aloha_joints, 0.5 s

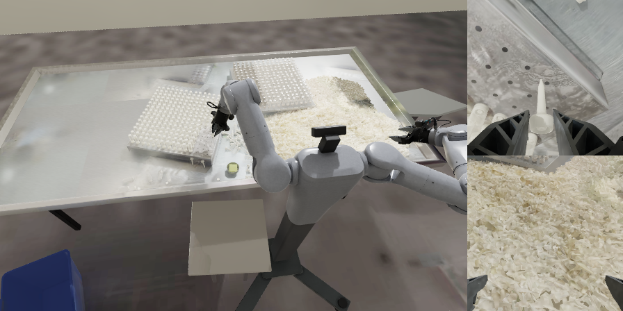R joints -5 40 -3 -98 60 10 62, 255 -508 202, 71 38 -59, 48 -88 1, 82. L joints 139 74 -94 -81 -67 38 -56, 425 375 131, -15 42 -89, -90 -43 -5, 17. Camera -447 395 1103, 59 -9 -80, -13 -99 1
[2.421, 1.296, -1.636, -1.419, -1.176, 0.655, -0.983, 0.20, -0.087, 0.699, -0.057, -1.702, 1.056, 0.171, 1.089, 0.99]

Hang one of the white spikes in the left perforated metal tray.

[2.495, 1.378, -1.586, -1.397, -1.096, 0.637, -1.035, 0.03, -0.087, 0.699, -0.057, -1.702, 1.056, 0.171, 1.089, 0.99]
